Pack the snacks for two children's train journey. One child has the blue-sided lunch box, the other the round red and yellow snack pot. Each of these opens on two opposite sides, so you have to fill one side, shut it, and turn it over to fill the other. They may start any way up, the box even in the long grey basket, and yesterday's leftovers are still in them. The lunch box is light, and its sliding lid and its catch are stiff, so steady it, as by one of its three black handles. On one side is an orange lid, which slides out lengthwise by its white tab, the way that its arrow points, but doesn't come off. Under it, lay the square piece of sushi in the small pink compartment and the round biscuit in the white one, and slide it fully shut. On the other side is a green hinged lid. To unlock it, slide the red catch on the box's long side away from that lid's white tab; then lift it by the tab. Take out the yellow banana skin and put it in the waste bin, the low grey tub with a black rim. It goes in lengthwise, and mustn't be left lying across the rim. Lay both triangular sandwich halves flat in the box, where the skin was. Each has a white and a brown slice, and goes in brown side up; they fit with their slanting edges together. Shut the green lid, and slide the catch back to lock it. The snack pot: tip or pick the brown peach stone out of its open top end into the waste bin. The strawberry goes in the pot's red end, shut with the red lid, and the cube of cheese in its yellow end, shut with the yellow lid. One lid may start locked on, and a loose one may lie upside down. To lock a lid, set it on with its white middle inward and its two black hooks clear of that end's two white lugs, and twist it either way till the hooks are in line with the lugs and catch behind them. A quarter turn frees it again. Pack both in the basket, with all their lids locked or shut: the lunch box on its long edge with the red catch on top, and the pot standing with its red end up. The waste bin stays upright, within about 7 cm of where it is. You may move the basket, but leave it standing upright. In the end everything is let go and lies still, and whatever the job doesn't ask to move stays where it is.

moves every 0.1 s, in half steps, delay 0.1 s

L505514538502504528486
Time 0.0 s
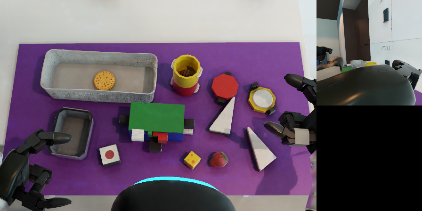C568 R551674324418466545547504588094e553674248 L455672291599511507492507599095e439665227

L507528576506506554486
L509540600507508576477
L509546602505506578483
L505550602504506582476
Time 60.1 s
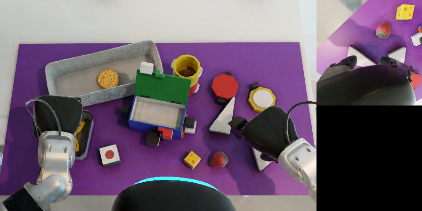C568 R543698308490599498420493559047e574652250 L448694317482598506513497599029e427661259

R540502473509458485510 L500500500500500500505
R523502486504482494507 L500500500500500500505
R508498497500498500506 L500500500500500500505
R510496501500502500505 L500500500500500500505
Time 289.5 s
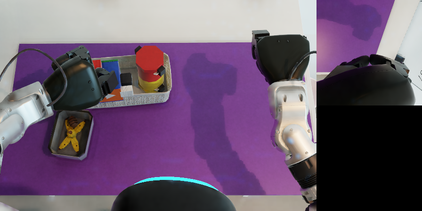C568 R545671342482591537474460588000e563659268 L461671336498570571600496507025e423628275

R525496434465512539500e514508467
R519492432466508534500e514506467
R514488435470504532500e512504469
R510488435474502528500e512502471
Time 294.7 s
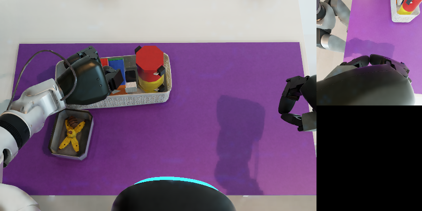C568 R551668314443582497492498600000e568661255 L462687346499569572600496506025e431641284

L498510494498500502523
L498510494498502502519
L497512492496502502512
L498510494496500502509
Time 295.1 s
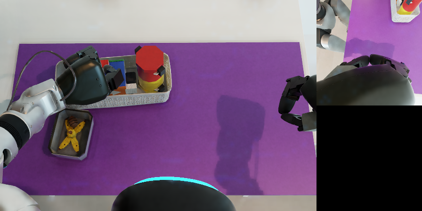C568 R551668314443582497492498600000e568661255 L462687346499568573600496506035e431641284

L500508494496500502507
L500506496498500502506
L500504498498500500506
L500502500500500500506
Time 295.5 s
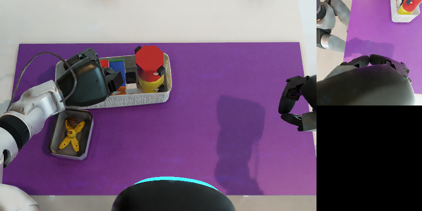C568 R551668314443582497492498600000e568661255 L461689345498569572600497506037e430641284

L500500500500500500505
L502498500500500500505
L500498500500500500505
L498498502500500500505
R500500500500500500540 L501480482500500500505
R500500500500500500540 L505462460500502500505
R500500500500500500540 L483444451502502500518
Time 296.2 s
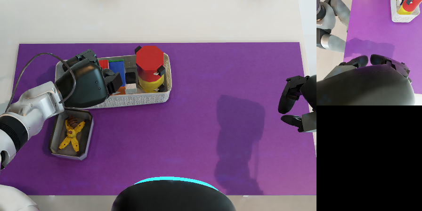C568 R551668314443582497492498600016e568661255 L460687342497570571600498507037e428638281

R500500500500500500540 L463438454504502498518
R500500500500500500540 L431434459504500498534
R500500500500500500540 L419434456500504496529
R500500500500500500540 L409434456500504496540
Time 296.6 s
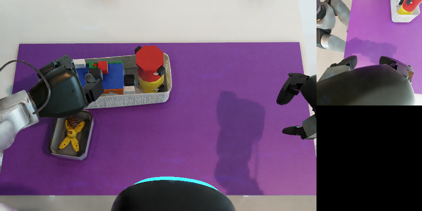C568 R551668314443582497492498600053e568661255 L448676334496569572600499507059e422629272

R500500500500500500540 L407434456500502496534
R500500500500500500530 L440458474500500496526
R500500500500500500521 L475480490500500496516
R500500500500500500514 L500494502500500496511
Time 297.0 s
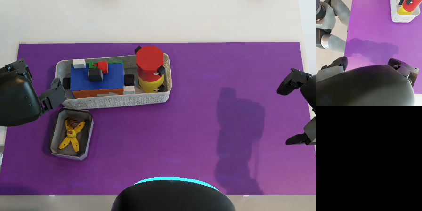C568 R551668314443582497492498600083e568661255 L437668328498570572600498505085e420623264

R500500500500500500510 L500496502500500498508
R500500500500500500507 L498496502500498498506
R500500500500500500506 L498496502502498498506
R500500500500500500505 L500498502502498498505
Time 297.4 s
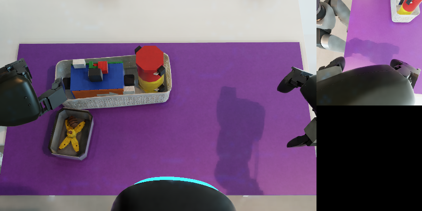C568 R551668314443582497492498600088e568661255 L437668329498570572600497505088e420623264

R500500500500500500505 L498500502500500500505
R500500500500500500505 L500500500
hold
hold
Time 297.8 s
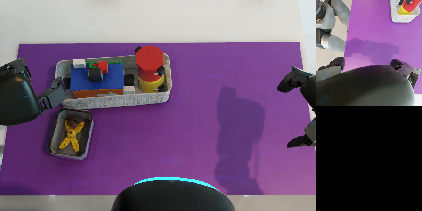C568 R551668314443582497492498600088e568661255 L437668329498570572600497505088e420623265

hold
hold
hold
hold
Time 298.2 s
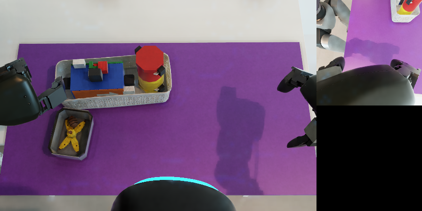C568 R551668314443582497492498600088e568661255 L437668329498570572600497505088e420623265

hold
hold
hold
hold
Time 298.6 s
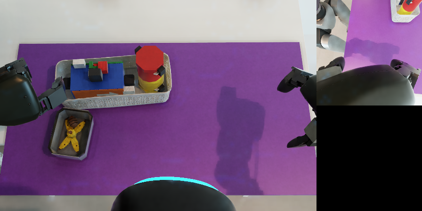C568 R551668314443582497492498600088e568661255 L437668329498570572600497505088e420623265

hold
hold
hold
hold
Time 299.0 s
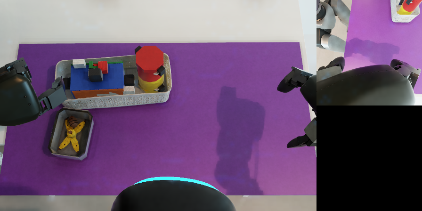C568 R551668314443582497492498600088e568661255 L437668329498570572600497505088e420623265

done
